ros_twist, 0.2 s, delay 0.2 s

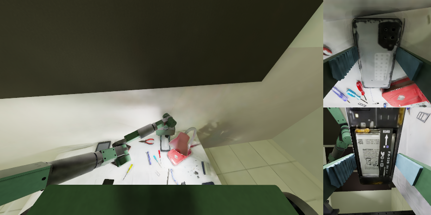R 211 -37 123, 20 98 -2, -1 -2 -100, 73. L 578 -29 28, 0 0 -100, 2 -100 0, 70. Base. Camera 139 1 777, 75 0 -66, 0 -100 0

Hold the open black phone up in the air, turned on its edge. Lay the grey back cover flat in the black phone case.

right_twist: {linear: {x: 0.000, y: 0.000, z: 0.000}, angular: {x: 0.00, y: 0.00, z: 0.00}}
right_gripper: {position: 0.060}
left_twist: {linear: {x: -0.003, y: 0.004, z: -0.004}, angular: {x: -0.01, y: 0.01, z: -0.01}}
left_gripper: {position: 0.065}
cmd_vel: {linear: {x: 0.000, y: 0.000}, angular: {z: 0.00}}
